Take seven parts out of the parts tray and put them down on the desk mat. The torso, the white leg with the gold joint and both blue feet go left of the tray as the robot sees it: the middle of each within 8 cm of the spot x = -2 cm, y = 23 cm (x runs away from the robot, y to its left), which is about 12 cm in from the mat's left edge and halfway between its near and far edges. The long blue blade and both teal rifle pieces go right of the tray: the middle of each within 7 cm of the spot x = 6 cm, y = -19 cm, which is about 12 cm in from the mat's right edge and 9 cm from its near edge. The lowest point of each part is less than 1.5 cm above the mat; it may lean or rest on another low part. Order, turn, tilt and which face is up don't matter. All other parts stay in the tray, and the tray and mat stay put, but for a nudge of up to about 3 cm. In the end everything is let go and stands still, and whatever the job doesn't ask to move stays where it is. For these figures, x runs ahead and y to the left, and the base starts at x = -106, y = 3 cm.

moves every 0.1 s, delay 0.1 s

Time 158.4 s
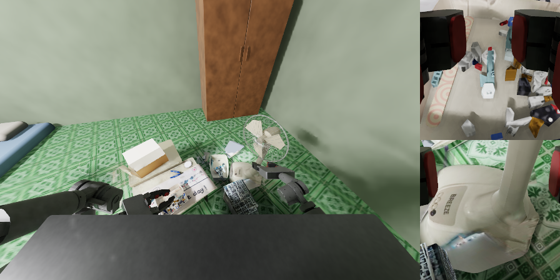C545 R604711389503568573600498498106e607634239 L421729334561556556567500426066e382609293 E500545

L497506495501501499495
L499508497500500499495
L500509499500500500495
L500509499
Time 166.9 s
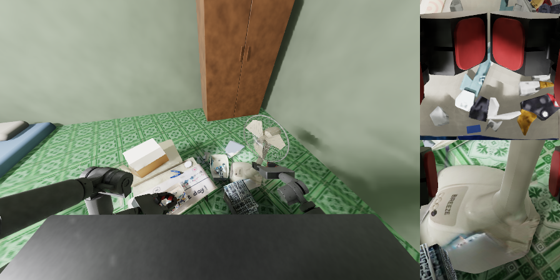C545 R611708391502568573600498500106e617632241 L434741334546574549573500432002e402597301 E500545

L497500503
L496500503
L498498501
L499496499
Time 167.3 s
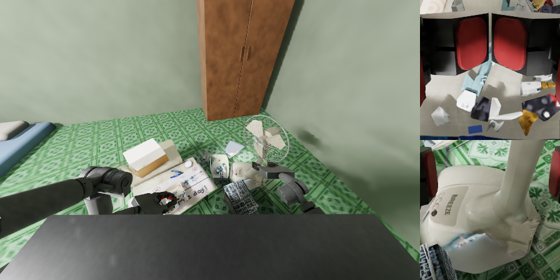C545 R611708391502568573600498500106e617632241 L433741335546574549574500432002e402596301 E500545

L500491499
L501487500
L500487501
L500487501
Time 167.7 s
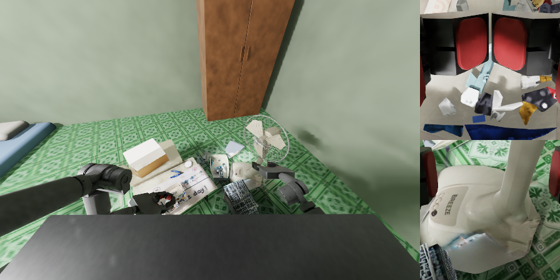C545 R611708391502568573600498500106e617632241 L431738334545575549574500432002e402593303 E500545

L499486501
L499486502e495487506
L499486502e495487506
L500491502
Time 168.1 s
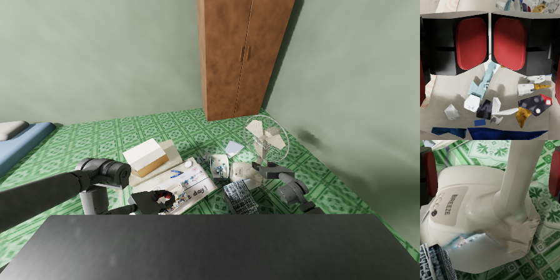C545 R611708391502568573600498500106e617632241 L432732334545575549574500432002e401589305 E500545

L500492502502501498500
L501488503504503496500
L500492501503502497500
L501492501503502497500
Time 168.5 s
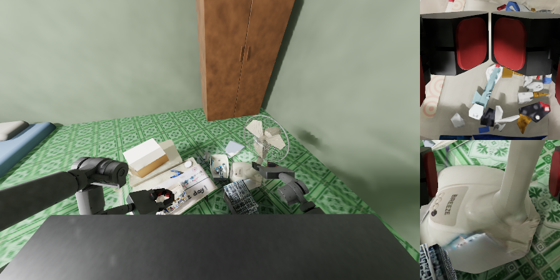C545 R611708391502568573600498500106e617632241 L431728335548572550572500431002e399588305 E500545

L501488503504503496500
L501491502502502497500
L500497500
hold
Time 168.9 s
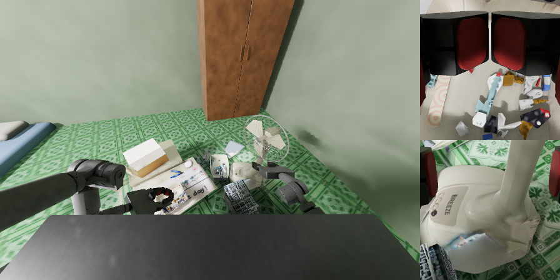C545 R611708391502568573600498500106e617632241 L432725336552568551570500429002e396590304 E500545

hold
hold
L499506498499499501496
L498512496498498502500
L499510498498498502500
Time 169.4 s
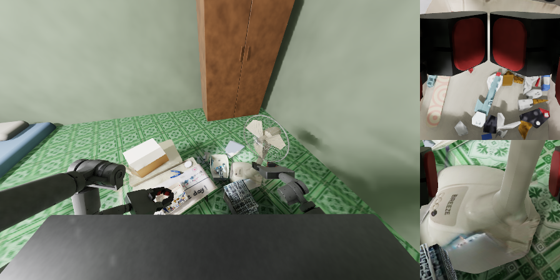C545 R611708391502568573600498500106e617632241 L431726336552569551571500429002e396590304 E500545

L499511498498498502506
L499513497498498503500
L498510497498498502500
L499510497498498502500
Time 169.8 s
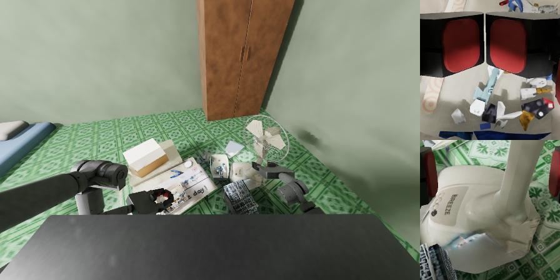C545 R611708391502568573600498500106e617632241 L431731335548572551573500432002e398591304 E500545

L499513496498497503500
L499511497498498502500
L499510499
L499512500
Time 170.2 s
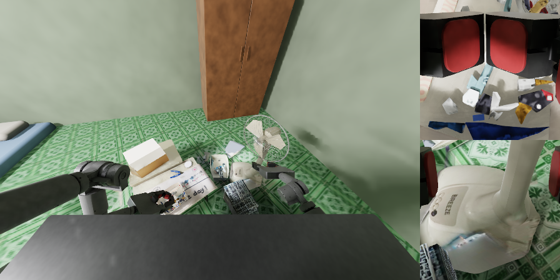C545 R611708391502568573600498500106e617632241 L430735334544574550575500434001e400592304 E500545

L500512499
L501510499
L500508499
L500508499
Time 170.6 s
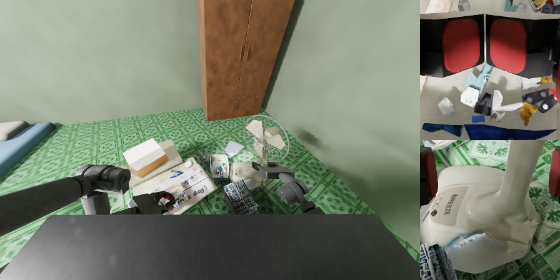C545 R611708391502568573600498500106e617632241 L431739334544574550575500434001e400595302 E500545

L500506500
L500504500
L499502501
L498501503
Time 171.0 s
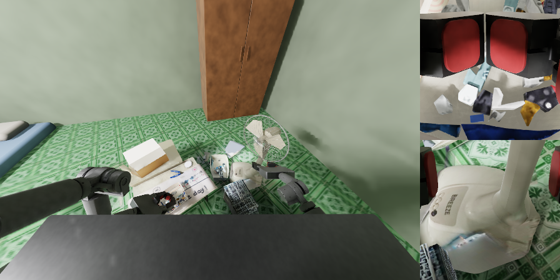C545 R611708391502568573600498500106e617632241 L431742334544574550575500434001e400597301 E500545

L497500504
L497500504
L497500504
L497500504
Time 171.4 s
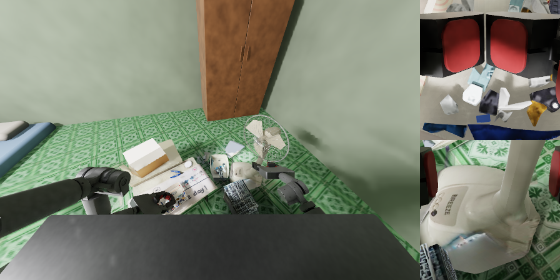C545 R611708391502568573600498500106e617632241 L430742335544575550575500434001e399597301 E500545

L499500502
hold
L500497499
L500494498
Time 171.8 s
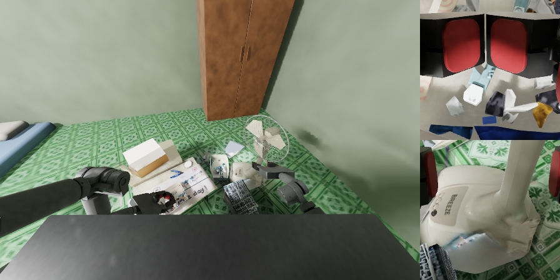C545 R611708391502568573600498500106e617632241 L429742335544575550575500434001e399596301 E500545

L501490499
L501487500
L501486500
L500492501
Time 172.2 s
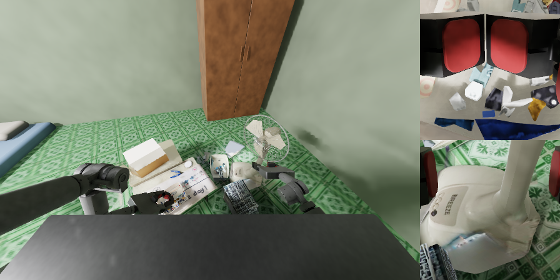C545 R611708391502568573600498500106e617632241 L428738334544575549575500434001e399593303 E500545

L500492501
L499488501
L499486502
L499486502
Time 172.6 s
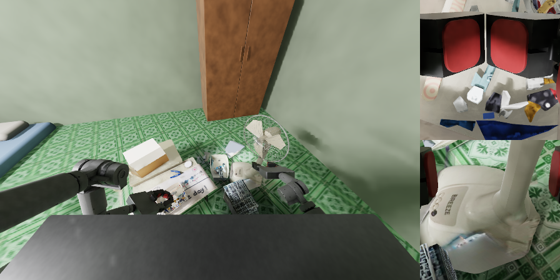C545 R611708391502568573600498500106e617632241 L428733335544575549575499434001e399590305 E500545

L500492502
L501492502502502498500
L501488501504504496500
L502486502505505495500
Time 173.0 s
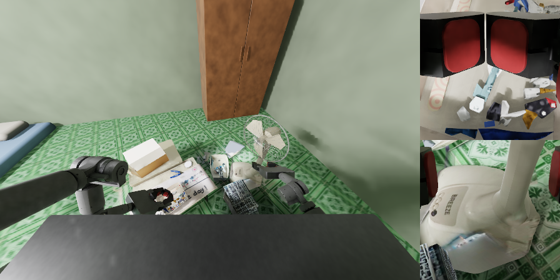C545 R611708391502568573600498499106e617632241 L429729336547573550573499432001e398587306 E500545

L501487501505505495500
L500493500503502497500
L501498499
hold
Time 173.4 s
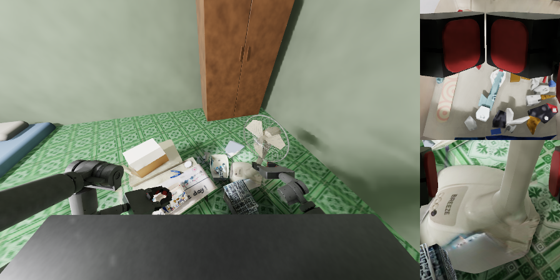C545 R611708391502568573600498500106e617632241 L429725337552568552570500429001e394590304 E500545

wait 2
L498505497497496502500
L495509494494491503500
L496507496496494502500
L496507497496494502500
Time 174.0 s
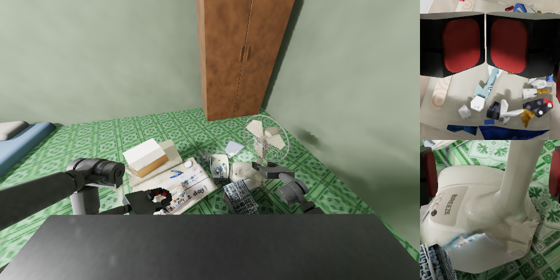C545 R611708391502568573600498500106e617632241 L428727335547571552576498434001e396588305 E500545

L495510495494490502500
L496507496496493502500
L496506496496493501500
L495509495494490501500
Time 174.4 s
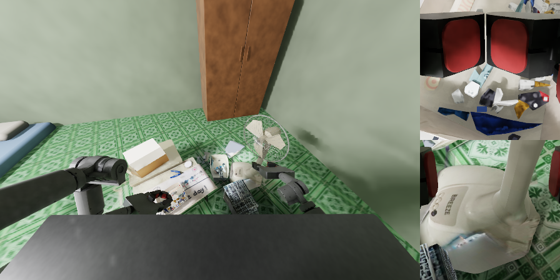C545 R611708391502568573600498500106e617632241 L426730333540576552582496443001e398587306 E500545

L496507496495493501500
L497507496495493501500
L495510495493490501500
L496507496495493500500
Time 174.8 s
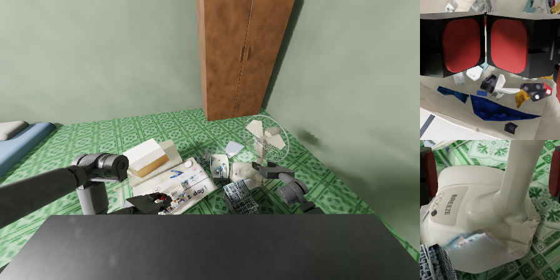C545 R611708391502568573600498500106e617632241 L424733331532580550589493455001e401585307 E500545

L498507499
L499511500
L500512500
L500510499
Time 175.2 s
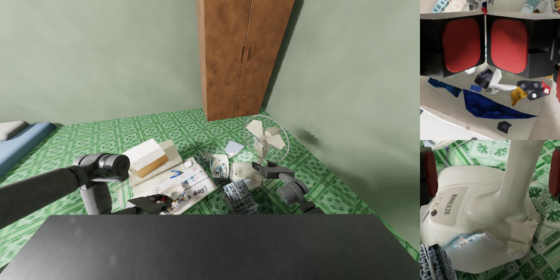C545 R611708391502568573600498500106e617632241 L424737331531582549590491458001e402586307 E500545

L500508499
L500507499
L499506500
L500505500
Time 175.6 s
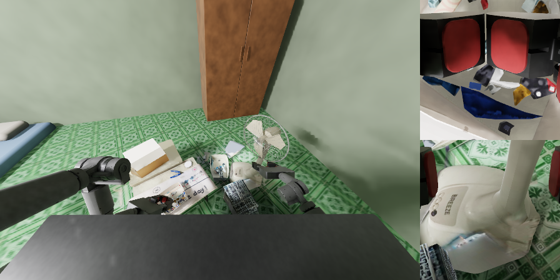C545 R611708391502568573600498500106e617632241 L424740331531582549590491458001e402588305 E500545

L503503501
L506500503
L507500504
L507501503
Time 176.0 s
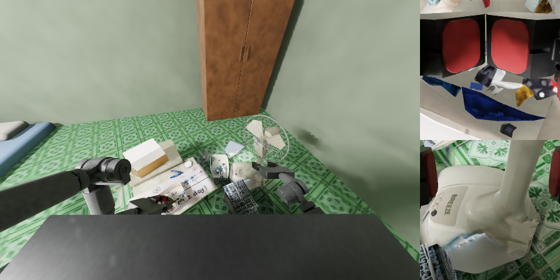C545 R611708391502568573600498500106e617632241 L424741331530582549591491459001e402589305 E500545

L507500504
L507500504
L507500504e498497501
L507500504e497497501
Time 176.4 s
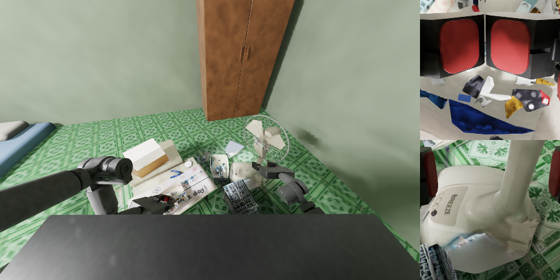C545 R611708391502568573600498500106e617632241 L428742333530582549591491459001e404588306 E500545

L508500504
L506500504
L504500503
hold
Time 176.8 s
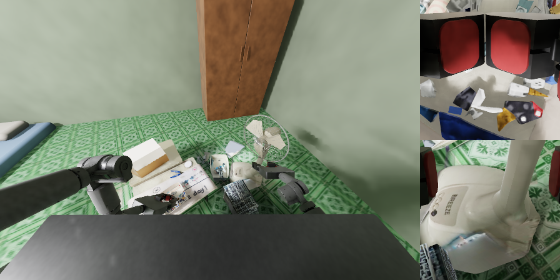C545 R611708391502568573600498500106e617632241 L431742334530582549591491459001e404587306 E500545

L499497499
L498494499
L498490500e493491503
L499487500e493488504
